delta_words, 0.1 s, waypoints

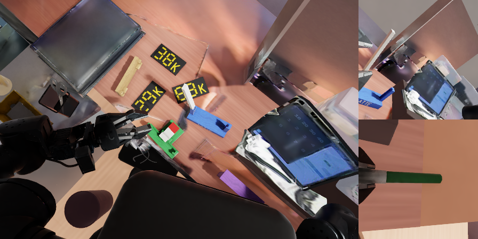R 404 831 -238, 46 86 -22, -60 12 -79, 21. L -91 661 129, 96 7 29, 18 63 -76, 33. Camera 853, 0 98 20, 100 0 0

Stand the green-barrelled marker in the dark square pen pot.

R left 8 up 58 away 6 tipaway 0 close 21 L right 0 tipaway 0 open 1
